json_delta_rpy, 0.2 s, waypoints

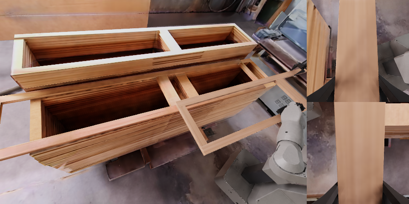R 443 -727 987, 8 26 -96, 94 -34 -1, 51. L 331 -82 984, -22 -56 -80, -94 34 2, 52. Base. Camera 696 1098 1775, 32 -48 -82, -66 -73 17

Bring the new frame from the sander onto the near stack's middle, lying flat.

{"right": {"position": {"x": -0.4, "y": -3.4, "z": 5.8}, "rotation": {"roll": -0.6, "pitch": -0.9, "yaw": -0.3}, "grip": 0.34}, "left": {"position": {"x": 2.9, "y": -2.7, "z": 10.9}, "rotation": {"roll": -1.9, "pitch": -0.9, "yaw": -0.2}, "grip": 0.34}, "base": {"forward": 0.0, "left": 0.1, "turn_left": 0.0}}
